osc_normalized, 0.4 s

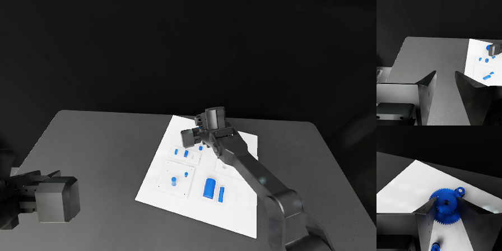R 636 -73 44, 72 19 -67, 26 -96 0, 30. L 356 257 270, 76 2 -65, 1 -100 -1, 32. Camera 234 16 581, 62 -6 -78, -2 -100 6

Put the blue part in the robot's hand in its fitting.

[-0.006, -0.003, -0.050, 0.000, 0.000, 0.000, 0.46, 0.000, 0.000, 0.000, 0.000, 0.000, 0.000, 0.26]
